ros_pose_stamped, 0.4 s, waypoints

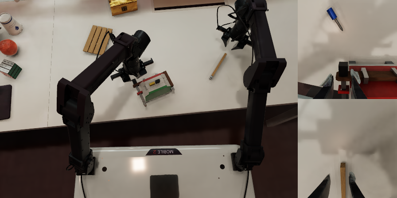R 495 -319 60, 1 -1 -100, -57 -82 0, 24. L 337 111 94, 1 0 -100, 38 -92 0, 27. Camera -36 55 902, 33 0 -95, -3 -100 -1
right_pose: {position: {x: 0.4948, y: -0.3189, z: 0.0602}, orientation: {x: 0.955, y: -0.296, z: 0.006, w: 0.001}}
right_gripper: {position: 0.0244}
left_pose: {position: {x: 0.3368, y: 0.1111, z: 0.0935}, orientation: {x: -0.981, y: -0.196, z: -0.004, w: 0.002}}
left_gripper: {position: 0.0266}

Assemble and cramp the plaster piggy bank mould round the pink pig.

right_pose: {position: {x: 0.4906, y: -0.3185, z: 0.0588}, orientation: {x: 0.955, y: -0.296, z: 0.000, w: 0.000}}
right_gripper: {position: 0.0257}
left_gripper: {position: 0.0276}
